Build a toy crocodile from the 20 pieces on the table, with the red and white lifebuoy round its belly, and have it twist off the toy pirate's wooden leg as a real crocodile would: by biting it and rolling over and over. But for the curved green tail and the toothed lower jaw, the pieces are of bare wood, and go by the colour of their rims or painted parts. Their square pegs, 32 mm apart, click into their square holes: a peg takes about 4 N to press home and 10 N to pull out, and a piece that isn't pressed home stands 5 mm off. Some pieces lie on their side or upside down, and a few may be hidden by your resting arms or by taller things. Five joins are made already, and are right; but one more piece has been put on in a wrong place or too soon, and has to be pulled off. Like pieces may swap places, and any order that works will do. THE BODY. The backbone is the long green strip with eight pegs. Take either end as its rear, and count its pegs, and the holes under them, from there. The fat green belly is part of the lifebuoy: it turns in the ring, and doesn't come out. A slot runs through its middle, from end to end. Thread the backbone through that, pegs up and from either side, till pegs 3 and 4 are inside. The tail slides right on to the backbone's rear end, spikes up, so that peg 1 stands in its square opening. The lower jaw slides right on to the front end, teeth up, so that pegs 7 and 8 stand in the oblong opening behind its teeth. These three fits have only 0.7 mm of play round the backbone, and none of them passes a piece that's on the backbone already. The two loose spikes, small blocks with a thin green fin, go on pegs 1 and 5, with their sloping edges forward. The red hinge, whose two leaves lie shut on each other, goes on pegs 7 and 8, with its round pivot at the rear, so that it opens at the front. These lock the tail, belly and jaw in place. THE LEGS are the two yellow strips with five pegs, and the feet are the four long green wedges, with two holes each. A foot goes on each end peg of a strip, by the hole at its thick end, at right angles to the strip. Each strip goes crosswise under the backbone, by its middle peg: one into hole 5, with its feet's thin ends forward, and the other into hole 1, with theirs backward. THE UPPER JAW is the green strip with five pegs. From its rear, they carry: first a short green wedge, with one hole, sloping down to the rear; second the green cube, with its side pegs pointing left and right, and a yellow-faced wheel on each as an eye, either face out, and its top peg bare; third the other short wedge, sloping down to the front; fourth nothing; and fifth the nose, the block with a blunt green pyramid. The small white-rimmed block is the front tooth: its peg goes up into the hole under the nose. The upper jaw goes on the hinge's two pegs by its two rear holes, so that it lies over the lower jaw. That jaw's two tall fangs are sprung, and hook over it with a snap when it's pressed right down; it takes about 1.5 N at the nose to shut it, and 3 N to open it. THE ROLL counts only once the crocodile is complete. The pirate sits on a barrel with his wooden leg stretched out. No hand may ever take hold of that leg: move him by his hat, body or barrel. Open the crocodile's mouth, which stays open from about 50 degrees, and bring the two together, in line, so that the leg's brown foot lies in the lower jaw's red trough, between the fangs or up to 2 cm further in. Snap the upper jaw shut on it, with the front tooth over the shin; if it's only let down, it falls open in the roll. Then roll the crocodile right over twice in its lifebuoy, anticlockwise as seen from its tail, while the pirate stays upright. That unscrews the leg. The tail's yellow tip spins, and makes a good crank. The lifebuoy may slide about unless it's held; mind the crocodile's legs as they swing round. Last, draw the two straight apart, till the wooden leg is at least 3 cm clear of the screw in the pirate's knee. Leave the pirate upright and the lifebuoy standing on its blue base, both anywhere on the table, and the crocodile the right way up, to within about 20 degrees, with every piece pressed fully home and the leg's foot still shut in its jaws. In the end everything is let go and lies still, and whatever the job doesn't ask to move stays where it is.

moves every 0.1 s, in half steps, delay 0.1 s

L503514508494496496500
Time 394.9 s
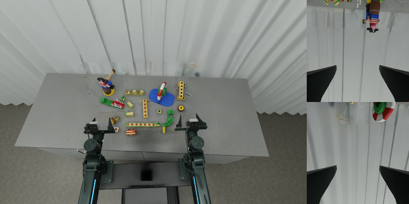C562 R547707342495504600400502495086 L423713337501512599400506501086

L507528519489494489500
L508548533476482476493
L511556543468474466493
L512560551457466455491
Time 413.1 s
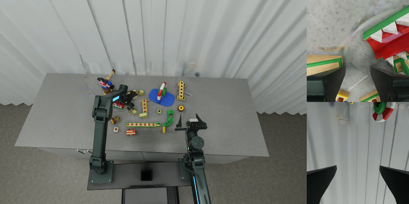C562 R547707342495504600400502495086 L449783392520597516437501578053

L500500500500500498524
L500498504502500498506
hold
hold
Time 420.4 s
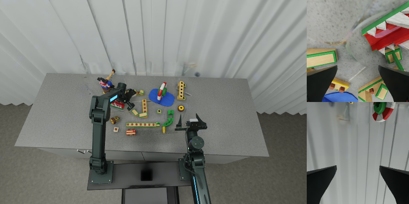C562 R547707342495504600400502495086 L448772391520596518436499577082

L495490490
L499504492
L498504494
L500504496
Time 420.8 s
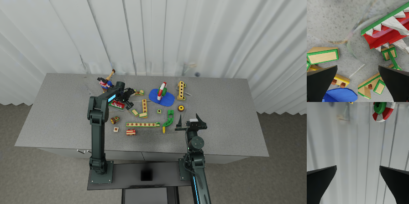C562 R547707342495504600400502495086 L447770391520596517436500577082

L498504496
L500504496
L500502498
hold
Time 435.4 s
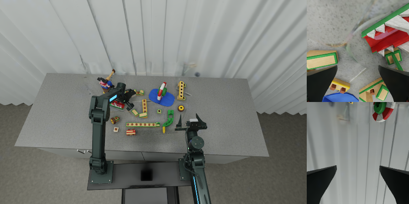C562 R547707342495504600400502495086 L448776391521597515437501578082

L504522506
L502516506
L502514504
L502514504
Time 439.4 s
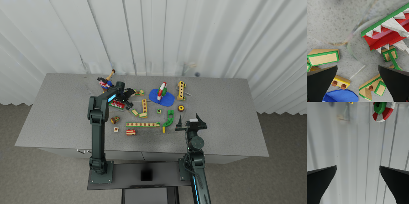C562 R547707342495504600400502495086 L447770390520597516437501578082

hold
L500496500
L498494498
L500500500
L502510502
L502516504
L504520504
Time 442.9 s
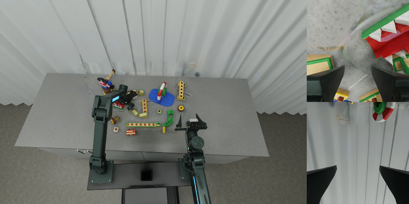C562 R547707342495504600400502495086 L449782393521596517437500578050

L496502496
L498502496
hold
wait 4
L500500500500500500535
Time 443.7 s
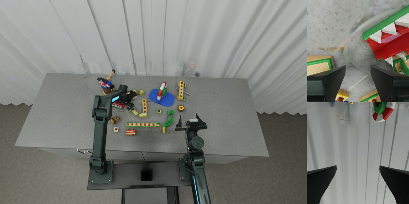C562 R547707342495504600400502495086 L449782392521596516437501578047

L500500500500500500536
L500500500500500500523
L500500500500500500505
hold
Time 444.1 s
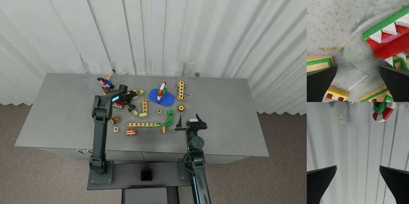C562 R547707342495504600400502495086 L449782392521596516437501578082

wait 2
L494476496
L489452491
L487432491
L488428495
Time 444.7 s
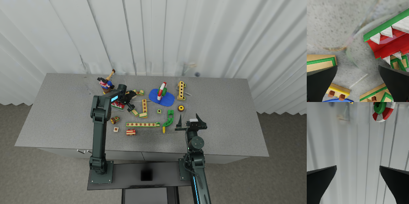C562 R547707342495504600400502495086 L447776391521597516437501577082

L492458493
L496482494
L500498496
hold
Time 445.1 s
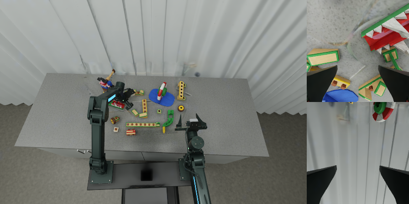C562 R547707342495504600400502495086 L446771390521597516437501577082

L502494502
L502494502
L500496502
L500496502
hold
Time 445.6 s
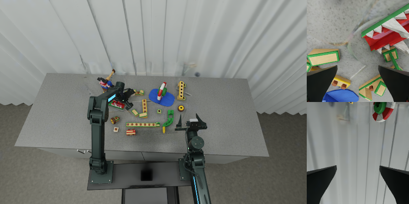C562 R547707342495504600400502495086 L446771390521597516437501578082

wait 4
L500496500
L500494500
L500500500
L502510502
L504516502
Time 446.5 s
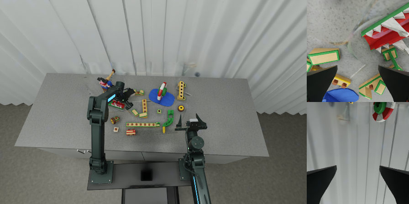C562 R547707342495504600400502495086 L446770390521596516437501578082

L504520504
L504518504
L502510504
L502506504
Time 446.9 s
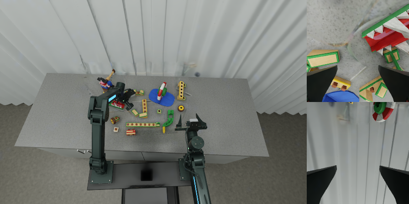C562 R547707342495504600400502495086 L447772390521597515437501578082

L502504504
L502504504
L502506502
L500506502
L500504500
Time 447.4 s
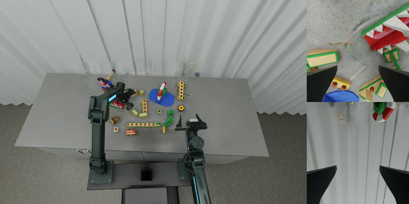C562 R547707342495504600400502495086 L447773391521596516437501578082

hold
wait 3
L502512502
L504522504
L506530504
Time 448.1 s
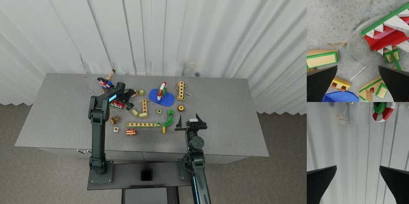C562 R547707342495504600400502495086 L447775391521596516438501578082

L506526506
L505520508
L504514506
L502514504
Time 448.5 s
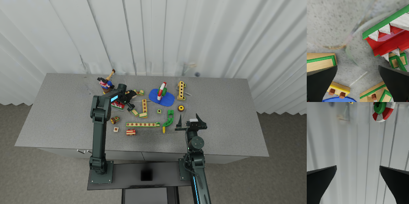C562 R547707342495504600400502495086 L449779391521596515438501578082

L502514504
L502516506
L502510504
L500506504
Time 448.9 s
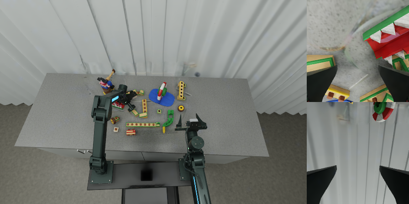C562 R547707342495504600400502495086 L449782392521596516438501578082

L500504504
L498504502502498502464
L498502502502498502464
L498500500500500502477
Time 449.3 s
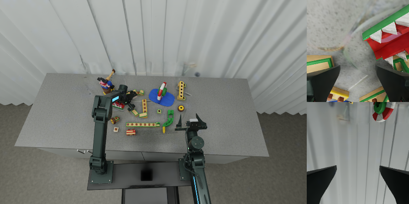C562 R547707342495504600400502495086 L449783392521596516437500578052

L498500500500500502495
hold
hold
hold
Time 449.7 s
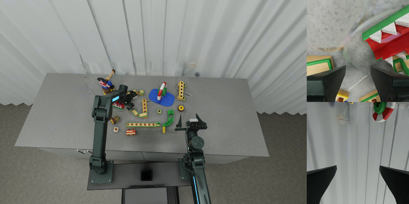C562 R547707342495504600400502495086 L449783393520596517437500578047

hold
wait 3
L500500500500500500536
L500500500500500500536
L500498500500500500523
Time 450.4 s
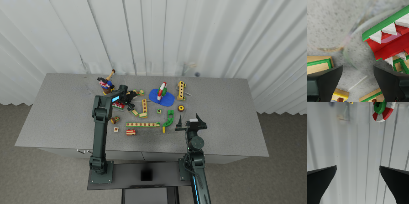C562 R547707342495504600400502495086 L449783392520597516437500578069

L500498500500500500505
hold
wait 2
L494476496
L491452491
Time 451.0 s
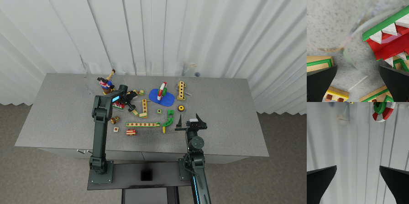C562 R547707342495504600400502495086 L449782392520597516437500578082

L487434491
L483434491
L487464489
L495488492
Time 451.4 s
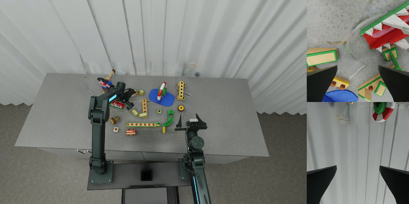C562 R547707342495504600400502495086 L447771391520596517437499577082

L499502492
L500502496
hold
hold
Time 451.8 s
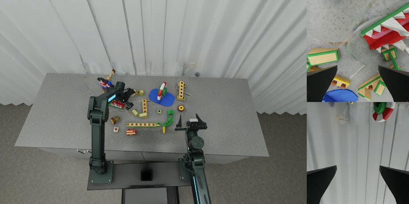C562 R547707342495504600400502495086 L446770390520597517437500577082

hold
L505498486502500496500
L508498473505500492500
L517492453511500485494
L526486446518502479494
L528484448520502477500
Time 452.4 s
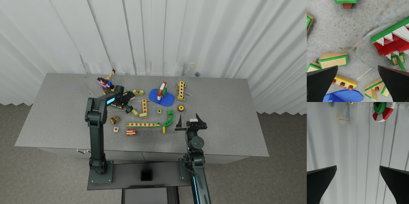C562 R547707342495504600400502495086 L448770382525595518437501578079

L522486478515500485500
L521496487513498487500
L523506486513498489500
L524510480511500489500
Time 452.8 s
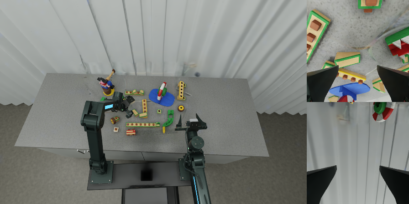C562 R547707342495504600400502495086 L452770374534590526438501578077

L521504487511500489500
L517500493509500491500
L514498495509500493500
L512498499506500494500
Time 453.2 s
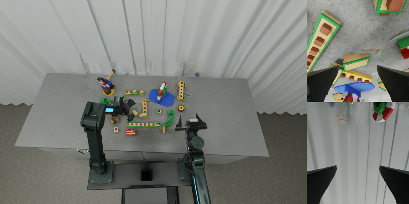C562 R547707342495504600400502495086 L454772371538588529438500579077

L510500505504498496500
L509506509
L509512509
L507510509
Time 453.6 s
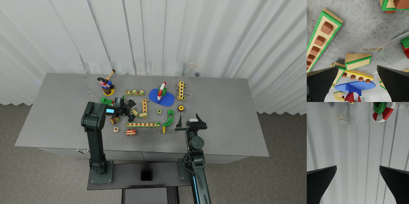C562 R547707342495504600400502495086 L456774371539587530438501578077

L505502508
L503498508
L502498506
L500498506
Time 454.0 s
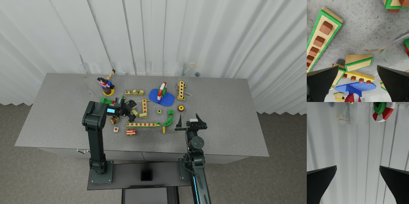C562 R547707342495504600400502495086 L456774371539587530438501578077

L500500506
L500500504
hold
hold
hold
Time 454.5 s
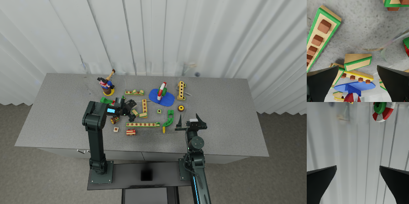C562 R547707342495504600400502495086 L456774372539587531437500578077

hold
L506510504
L509520509
L513524511
L511522511
L509518509
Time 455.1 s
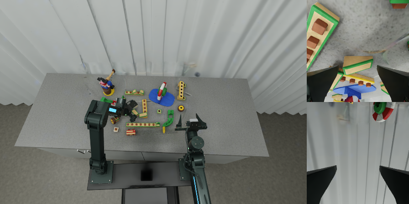C562 R547707342495504600400502495086 L458777373539587531438500578077

L508516507
L506514506
L506512506
L506512506
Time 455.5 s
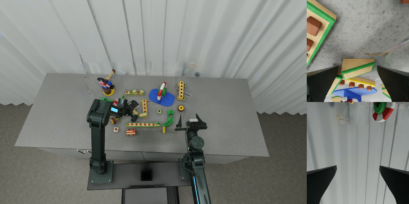C562 R547707342495504600400502495086 L459781374539587531437500578077

L506510506
L504506504
L502504502
L502504502500500500470
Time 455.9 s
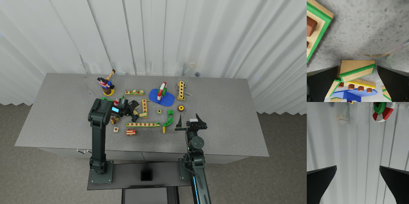C562 R547707342495504600400502495086 L460782375539587531437500578077

L502502500500500500470
L500502500500500500482
L500500500500500500485
L500500500500500498485
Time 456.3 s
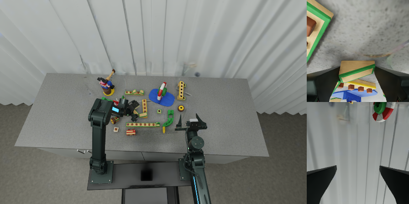C562 R547707342495504600400502495086 L460782375539587531437500578063

L500500500500500498485
hold
hold
hold
hold
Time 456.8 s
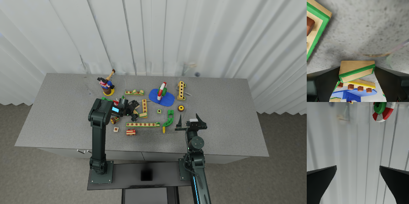C562 R547707342495504600400502495086 L460782375539586532437500578063

hold
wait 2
L500492500
L500484500
L502466502500494500490
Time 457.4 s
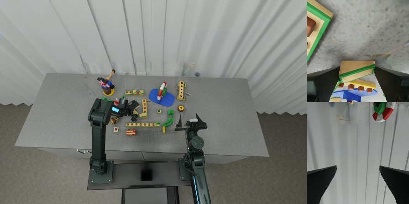C562 R547707342495504600400502495086 L460782375540586531437500578063

L504452506500490500490
L512454523500472502490
L519462538498456502490
L524470554498438500490
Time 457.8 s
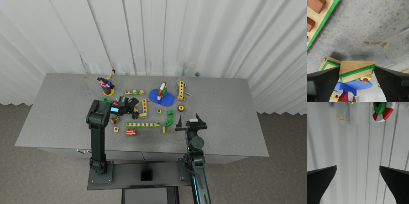C562 R547707342495504600400502495086 L462774378535586536427501568063

L528472560500426500490
L529478570500412500490
L531484570498404500490
L529500572498410500490
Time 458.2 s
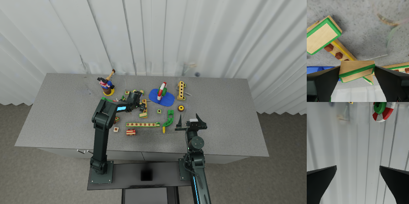C562 R547707342495504600400502495086 L471770391515586549404502527063

L523514568498418500490
L505524538496448502490
L493524510498474504490
L488512501500490506490
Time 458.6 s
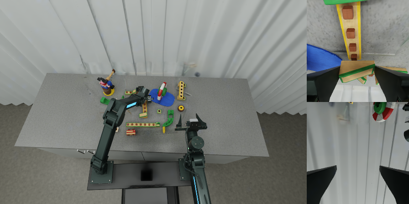C562 R547707342495504600400502495086 L475774399500587549400504493063

L492502505504496506490
L494496506504496504490
L494496506504498504490
L494496506504498504490
L494496506504498504490
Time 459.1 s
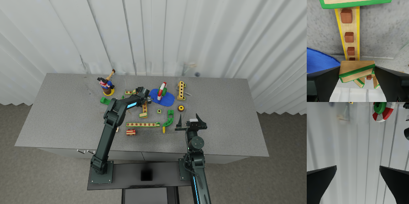C562 R547707342495504600400502495086 L475774399499587549400503492063

L496496504
L498498502
hold
hold
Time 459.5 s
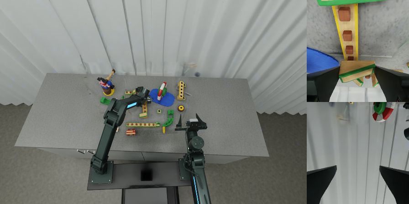C562 R547707342495504600400502495086 L474774400497587550400501491063

hold
L500502500
L498506500500500502490
L498508500
L498510498
L500506500
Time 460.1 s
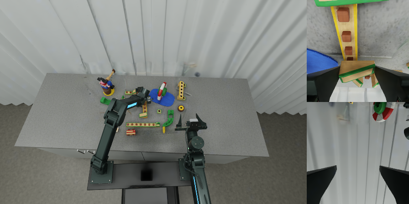C562 R547707342495504600400502495086 L474775399496587550400501491063

hold
L500506500
L500508500
L500510500
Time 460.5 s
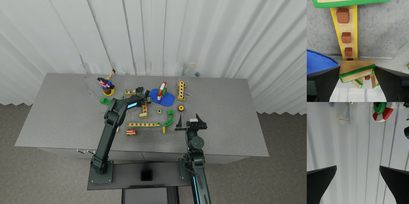C562 R547707342495504600400502495086 L474776400496587550400501491063

L500510500
L500508498
L500504498
hold
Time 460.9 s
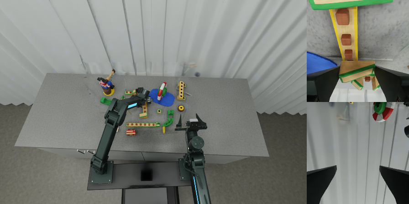C562 R547707342495504600400502495086 L474777400496586550400501491063

hold
L498510496498500502490
L496516494496498504490
L497522490494500504490
L495526486492500503490
L495526484492500503490
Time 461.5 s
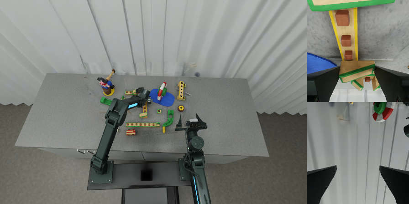C562 R547707342495504600400502495086 L474778400495586550400499491063

L493530479490500503490
L492532475488502503490
L492532473488502503490
L490536469486502505490
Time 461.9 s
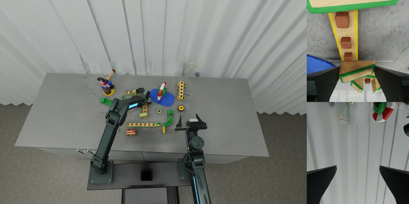C562 R547707342495504600400502495086 L474778400494586550400499490063

L490542467484502505490
L489544465484504505490
L489544465484504505490
L491544465484504505490
L489544465484504505490
L489544465484504505490
L491544465484504503490
L491544465484504503490
L489544465484502505490
L489544465484502505490
L489544465484504505490
L495518486494502502490
L501492508504500498490
L502494504502500500519
